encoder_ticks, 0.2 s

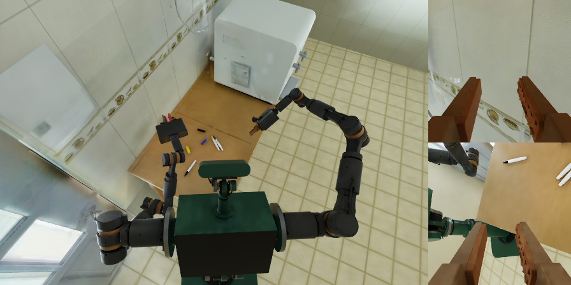R joints 37 68 133 53 -1 83 -63, 474 -184 246, -40 70 -59, 73 -14 -67, 20. L joints 22 102 104 102 41 -68 -24, 592 260 249, 94 33 -11, -33 94 -1, 25. Camera -119 46 1204, 49 -3 -87, -5 -100 1
2473,2817,3562,2654,2034,2988,1328,20,2294,3208,3236,3206,2516,1277,1772,25

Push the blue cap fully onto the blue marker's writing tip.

2474,2819,3561,2658,2033,2983,1328,20,2289,3215,3234,3204,2521,1268,1775,26
